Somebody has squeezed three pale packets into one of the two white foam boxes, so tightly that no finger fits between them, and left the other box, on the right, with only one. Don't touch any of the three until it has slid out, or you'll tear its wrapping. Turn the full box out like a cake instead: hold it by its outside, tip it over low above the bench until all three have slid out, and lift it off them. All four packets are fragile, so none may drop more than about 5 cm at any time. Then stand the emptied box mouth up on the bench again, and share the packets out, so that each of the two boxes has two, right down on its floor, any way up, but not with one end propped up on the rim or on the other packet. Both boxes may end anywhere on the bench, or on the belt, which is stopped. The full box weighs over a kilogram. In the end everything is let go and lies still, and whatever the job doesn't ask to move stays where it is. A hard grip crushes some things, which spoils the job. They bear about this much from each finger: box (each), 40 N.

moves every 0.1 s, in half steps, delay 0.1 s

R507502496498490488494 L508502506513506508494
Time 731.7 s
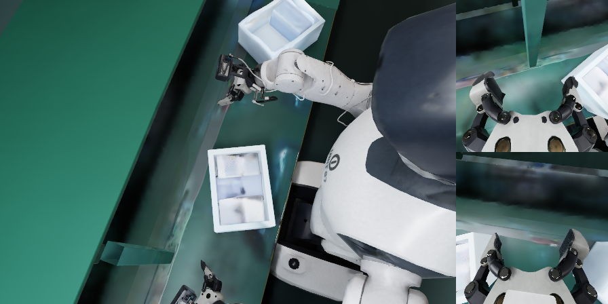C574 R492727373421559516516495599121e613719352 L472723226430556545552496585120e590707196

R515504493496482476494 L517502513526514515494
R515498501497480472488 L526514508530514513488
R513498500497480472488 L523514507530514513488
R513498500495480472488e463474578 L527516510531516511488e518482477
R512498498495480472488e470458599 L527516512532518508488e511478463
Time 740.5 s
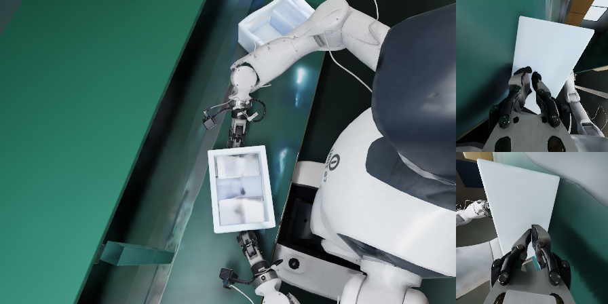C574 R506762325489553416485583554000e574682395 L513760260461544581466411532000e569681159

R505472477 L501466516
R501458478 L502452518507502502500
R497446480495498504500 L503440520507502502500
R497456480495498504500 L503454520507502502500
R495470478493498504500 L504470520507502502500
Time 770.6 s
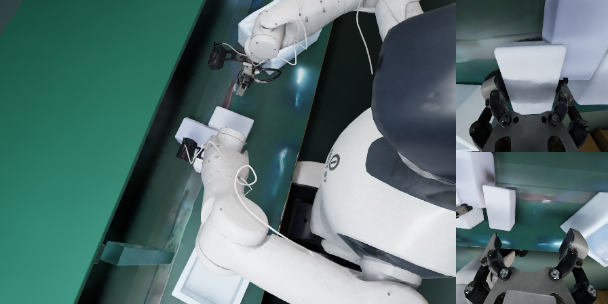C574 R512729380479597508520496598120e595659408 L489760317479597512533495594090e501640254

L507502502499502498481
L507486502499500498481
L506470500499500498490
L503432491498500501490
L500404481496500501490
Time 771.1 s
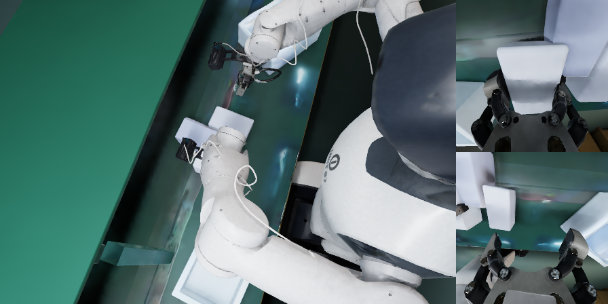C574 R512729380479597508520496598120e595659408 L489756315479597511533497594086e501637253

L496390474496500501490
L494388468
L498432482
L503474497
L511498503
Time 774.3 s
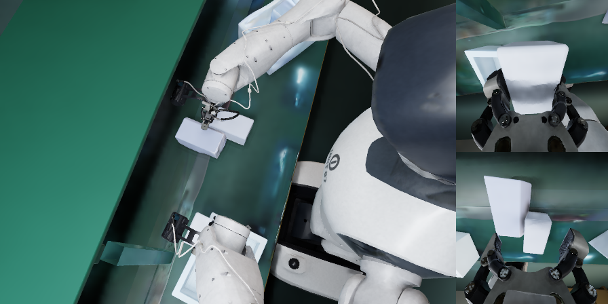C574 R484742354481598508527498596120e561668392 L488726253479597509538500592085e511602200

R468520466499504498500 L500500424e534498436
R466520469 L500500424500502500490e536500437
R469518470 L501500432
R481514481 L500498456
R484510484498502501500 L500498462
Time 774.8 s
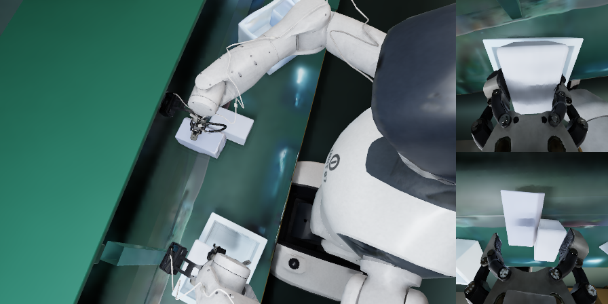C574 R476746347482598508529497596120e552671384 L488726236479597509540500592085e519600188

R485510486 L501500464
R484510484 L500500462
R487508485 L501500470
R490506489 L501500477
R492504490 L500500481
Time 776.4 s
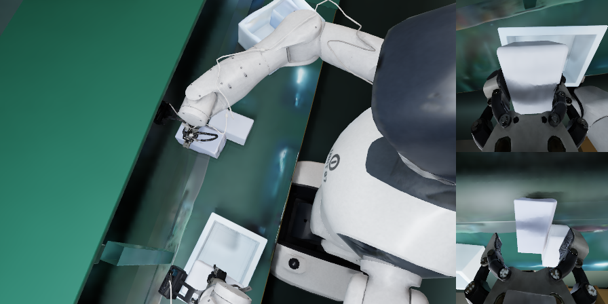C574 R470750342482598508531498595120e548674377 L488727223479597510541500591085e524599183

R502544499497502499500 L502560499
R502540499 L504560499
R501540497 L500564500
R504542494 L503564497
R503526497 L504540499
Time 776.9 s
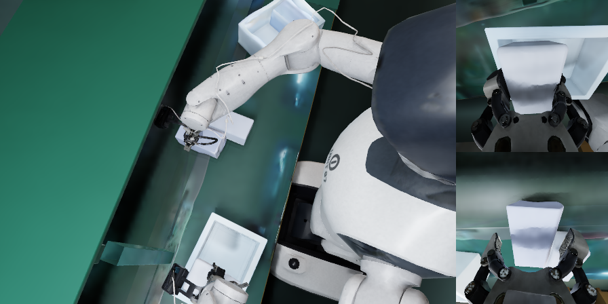C574 R470760342482598508532498595120e548679375 L487741224479597510541500591085e515609183

R509510495 L502532499
R513502494 L498532501
R515502493 L501534497
R515504495 L501528497
R513504496e508514499 L499522498
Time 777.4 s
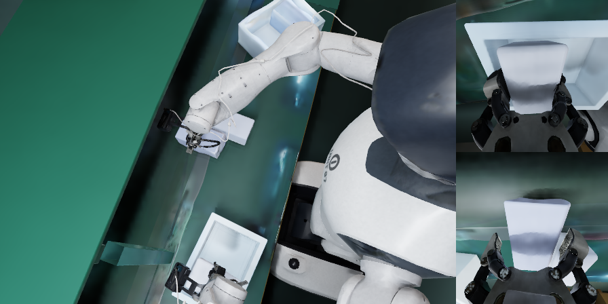C574 R472762341481598507532499595120e549681375 L487749224480597510541499591085e510616185

R513504496e508514497 L499518498
R513506496 L500514500e496516493
R512506498 L500512500e497516492
R514506497 L500512500
R513506496 L499514498
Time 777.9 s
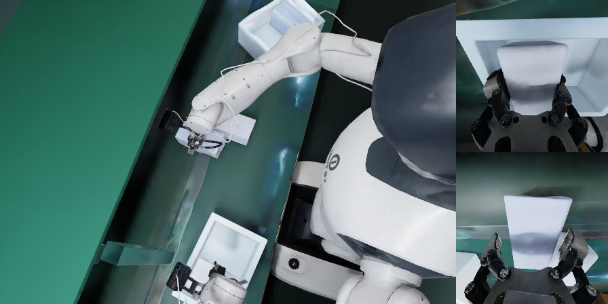C574 R473762340481598507532499595120e551682375 L487753224480597510541499591085e508620184

R512506498 L499512498
R510506499 L499506498
R510506499
R508506499
R508506499
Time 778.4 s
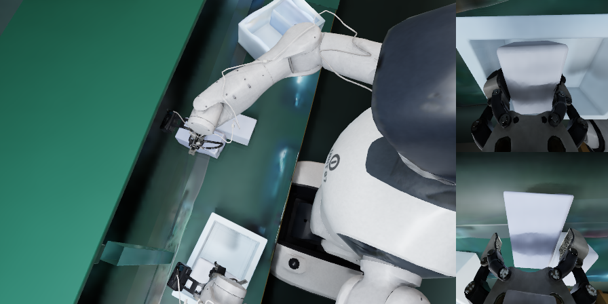C574 R474762340481598507532499595120e551683376 L488755223480597510541499591085e507621185

R506506500
R506506500
R506504500
R506504500
R506504500501502497490 L500502500500500500514
R506504500501502497490 L500504500500500500510
R506504498499500498481 L500504500500500500507
R505504496499498498481
R505504496499500498481 L502484499
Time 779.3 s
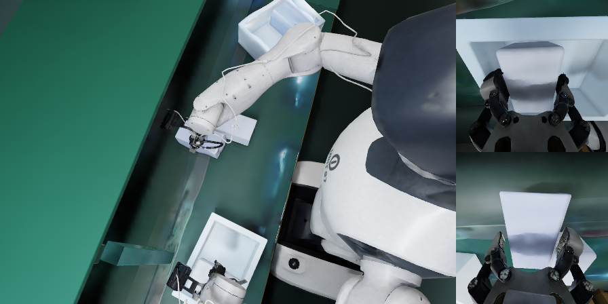C574 R474762341482598508533498594104e551683376 L487755224479597510541500591095e508621184

R503502491499498498481 L502468499
R503502489497498499481 L502446499
R502502487497496499481 L504432499
R504498488497496499481 L500430500
R503488489498496501481 L500430500
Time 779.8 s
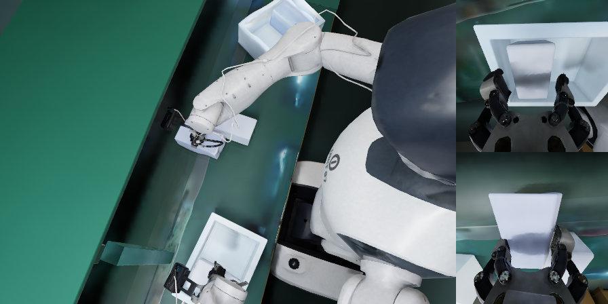C574 R474763342482598509534497594083e551682376 L487744223479597509541500591095e513613182

R503476489498494501490 L502428499e552454479
R502470493498494501490 L501424502e557454481
R493476504501498502490 L499450503
R489454504499496504490e501488510 L501480502
R489432497499490504490e499478515 L506500498
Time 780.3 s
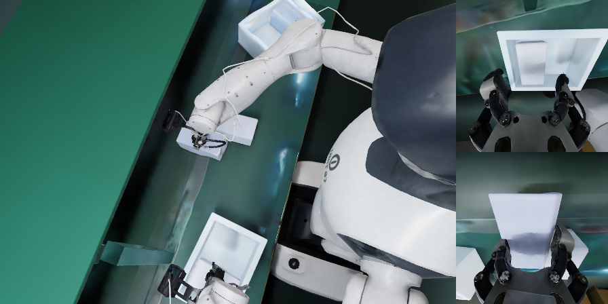C574 R477759339484598507530498596083e551681377 L487729224478597510541500591095e523603179

R482422496498490507490 L506502498
R481444500500494506490 L506502498
R486454503502496506490 L506502498
R487456500501494504490 L504500499
R487456500499494504490
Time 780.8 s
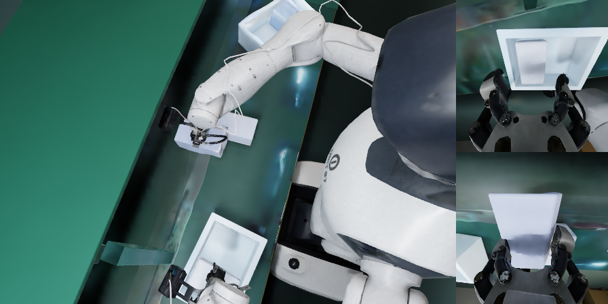C574 R476748338483598505523499597083e551676380 L487729223479597510541500591095e523603179

R487462500499496504490
R489468499499496504490
R487470500
R490474501
R490476501501498504490e496474506
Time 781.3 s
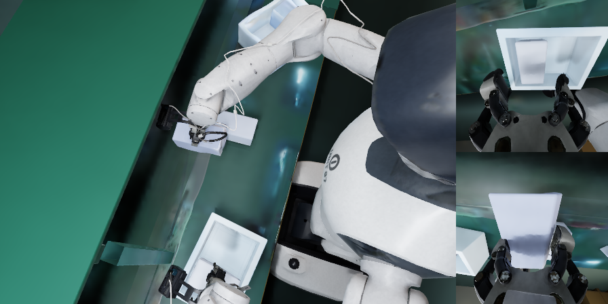C574 R475742337482598504519500598083e550673381 L487729223479597510541500591095e524603179

R490478501e494472508
R487476506
R489478506501498504490
R491482503
R492488503
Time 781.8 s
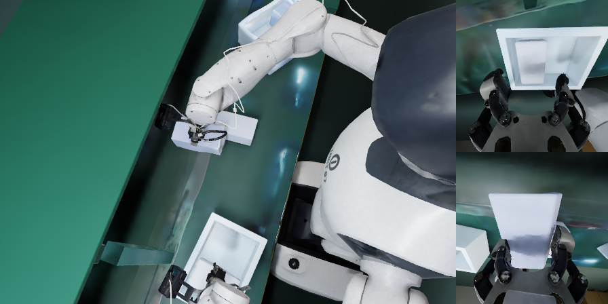C574 R475739337482598504518499598083e549669382 L487729223479597510541500591095e524603179

R492490503
R492490503
R492490503
R492490503
R494492502
R496494501
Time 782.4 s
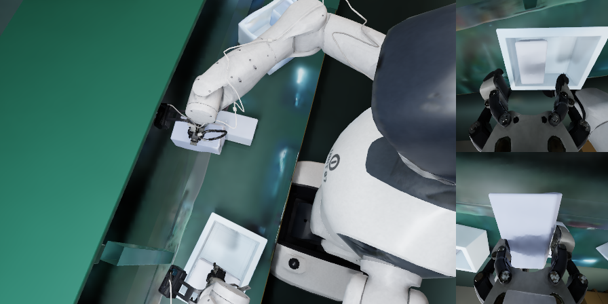C574 R475738337481598504517499598083e549669382 L487729223479597510541500591095e524603179

R496496501
hold
hold
hold
R512484523501506502490 L504504530502500499525
R525470544500510500490 L509508560502498499525
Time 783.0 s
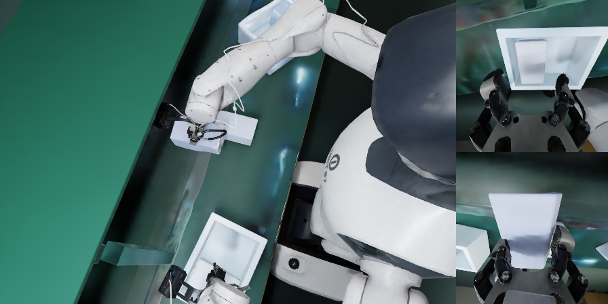C574 R475737338480598504518500598083e550668383 L487729224479597510540500591099e523603179

R533462554500512500490 L513510576502500499516
R521474533500508500490 L511508551
R524484534500508500490 L509506552502502499500
R534486546500510500490 L511508564502500499500
R539484561499512498490e546472542 L511508577504500499500
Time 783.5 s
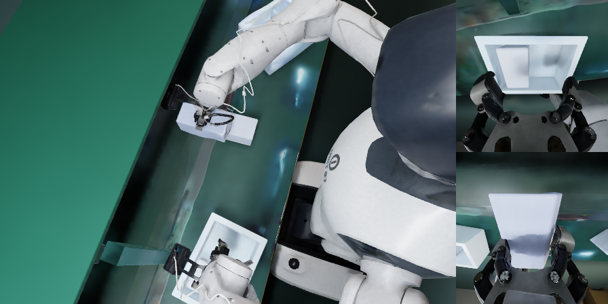C574 R481731348480598506526499596083e557665391 L490731239480597511539498592119e515607184

R525490538499508498490e528472527 L506508551
R525494542502508499490 L504506549e473526520
R535500549502508499490 L508508561502498499500e467530528
R542500564502510499490 L511508578
R528502541500506500490 L506508551
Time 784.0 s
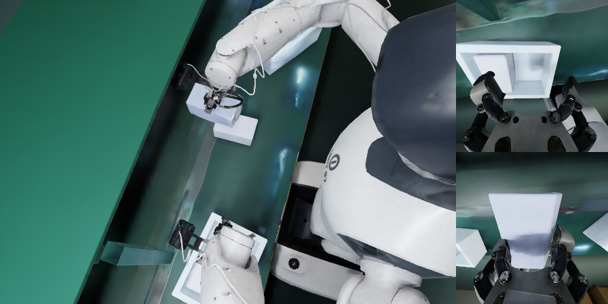C574 R489728361481598508534499594083e566661398 L492732254481597512538496592119e507613192

R528502539499508498490 L506506551
R534502546499510498490 L506508563502498499500
R541502560499512498490 L509508577
R530502539499508498490 L506506551
R528504539499508498490 L506506551504500499500
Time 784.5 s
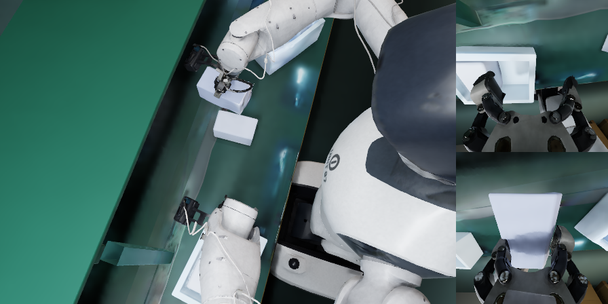C574 R497728373483598510542499591083e577659404 L495734268481597513538495592119e501617203

R535504547500508500490e543486515 L506508563
R542504562502512499490e554484516 L508508575e483512569
R530502540501508497490 L506506551502500499500e493498555
R530502539499508498490 L504506551
R535502547499508498490 L504508562503498501500
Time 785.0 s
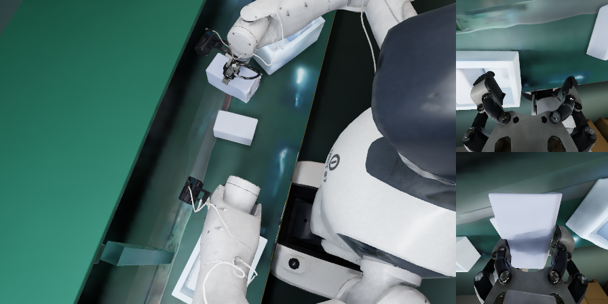C574 R504728384483598511548498587083e587657407 L497736282483597515537492593119e498619216

R542502562499512498490 L509508577
R528502539499508498490 L508506550502498499500
R530502539500508500490 L507504552e504500551
R535502547500510500490 L506506563504498499500e506500563
R542502562501512497490 L506506576
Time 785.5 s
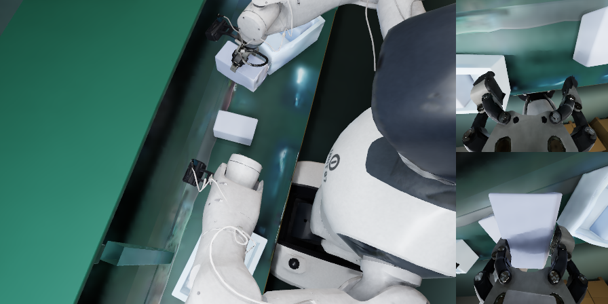C574 R512728396484598512555498584083e596656408 L499738297483597516535491593119e497623228

R528502539499508498490 L502504550
R528502541499508498490 L506506551
R533502550499510498490 L506508563502498499500e513510557
R542502564500514500490 L511508578e516512566
R528502541500510500490 L504506551
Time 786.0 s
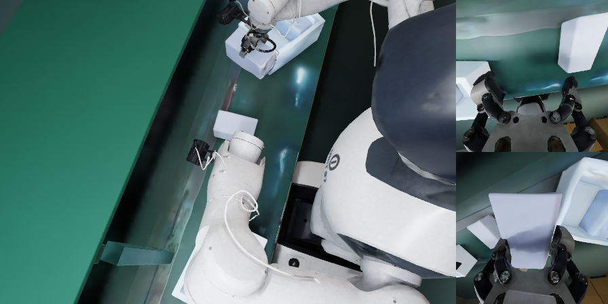C574 R520728409486598514561498579083e605655408 L501739312483597518535489593119e499625242

R528502541499508498490 L506508549502498499500
R533502548499508498490 L508512561503496497500
R542502564501514497490 L513514576e522522560
R528502541500510500490 L508508550e521508546
R528502541500508500490 L506512549503500501500
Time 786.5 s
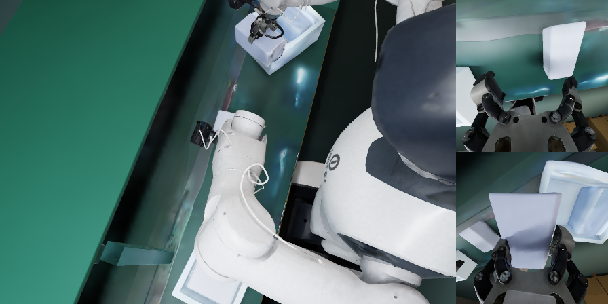C574 R527728421488598515568497573083e612654408 L504741327484597519533487593119e502630254

R535502549499510498490 L502518558
R541502560501514497490 L509522566504498499500
R528502541499508498490 L508516548
R523502532499506498490 L504514539
R523502530499506498490 L504514537
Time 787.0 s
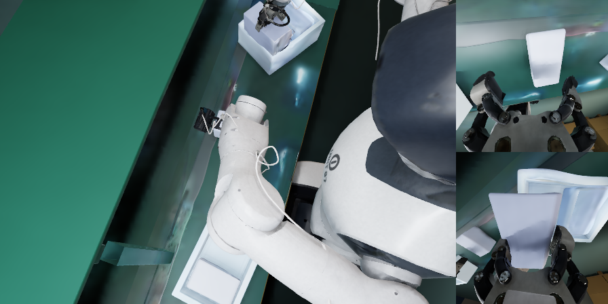C574 R534728431489598516573497569083e617653407 L505745339484596521532485593119e507635263

R523502530500508500490 L503514535
R519502525500506500490 L503514527502498499500e506530513
R515502520 L501510521e503528508
R513502515499504498490 L504508518
R510502511 L501506516
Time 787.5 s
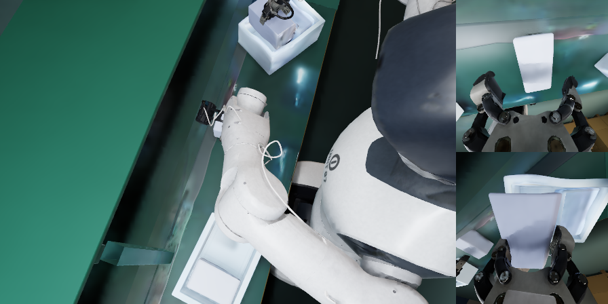C574 R538728438490598517575496566083e619653406 L506748346485596522532484593119e510641267

R509502509 L502506512
R510502511 L501504510
R510502511500504500490 L499506509
R509502509 L499506511
R506502506 L498506507
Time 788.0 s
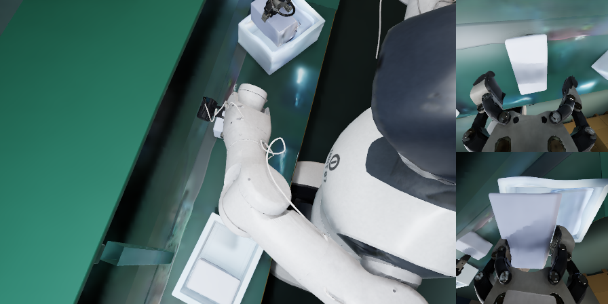C574 R540728440490598517577496564083e620653406 L507749349485596522532483593119e512643269

R505502503 Le497512497
Le494510494
hold
hold
hold
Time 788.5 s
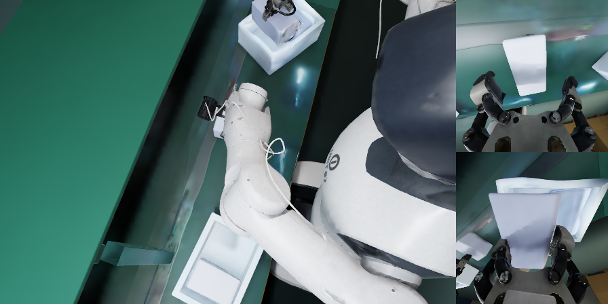C574 R541728441491598517577496564083e620653406 L507750350485596522532484593119e512645270

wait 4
R498530501 L500514500
R496560501 L502530499
R501562497 L504530499
R503562497 L504530499
R502564499 L500530500500498500500
R506566498 L501530497e501532496
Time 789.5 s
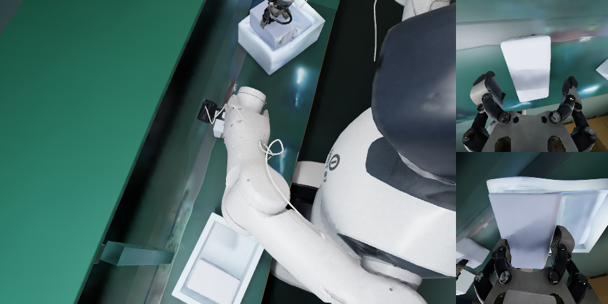C574 R540740441490598517577497563083e617654407 L506755350485596522531484594119e512649270

R506542498 L502518499e498524494
R501534497 L506514500
R499534498 L503514501
R501534497 L502514499
R502528499 L502512499
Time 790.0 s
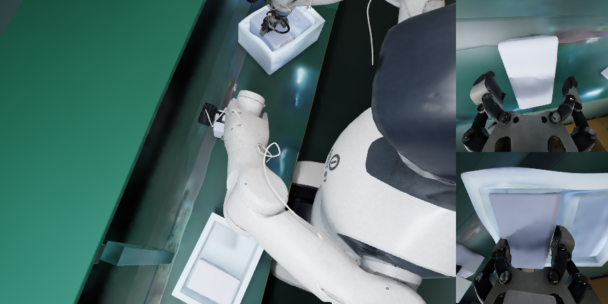C574 R540750441490598517577497563083e614655407 L507760350485596522530484594119e513654270

R500522500 L503510501
R501518497 L503510501
R501516497 L503508501e498514494
R501516497 L502508499e497514492
R500516500 L504506501
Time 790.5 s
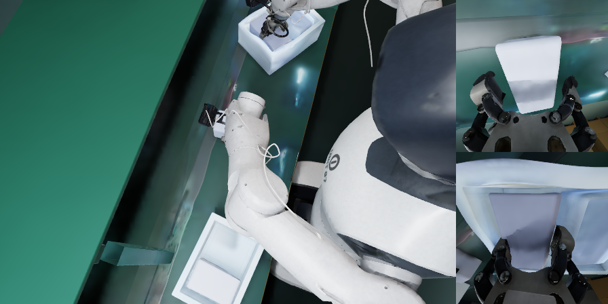C574 R540755441490598517577496563083e613656407 L507762350484596522531484594119e513656270

R500514500 L502506499
R501512497
R501508497
R499504498
hold
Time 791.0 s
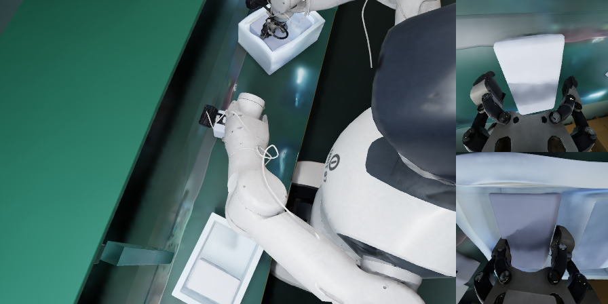C574 R541757441491598517577496563083e612657408 L507763349485596522530484594119e513658270

hold
hold
R500506500500500500514 L500500500500500500490
R500510500500502500510 L500500500500500500490
R502508499500500500507 L500500500500500500481
R503506497 L500500500500500500481
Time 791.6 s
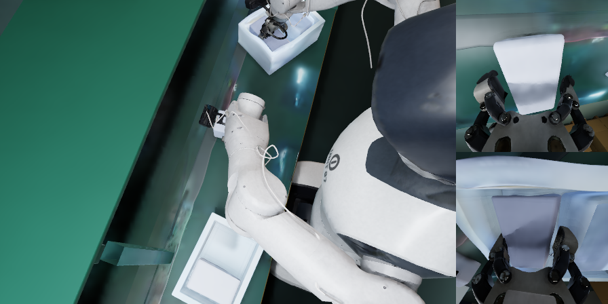C574 R540758441490598517578497563093e612657408 L507763350485596522530484594108e513658270

R504486499 L500500500500500500481
R504466499 L500500500500500500481
R500442500 L499502498500500500481
R496428501 L498502494498500501481
R496428501 L497502492498500501481
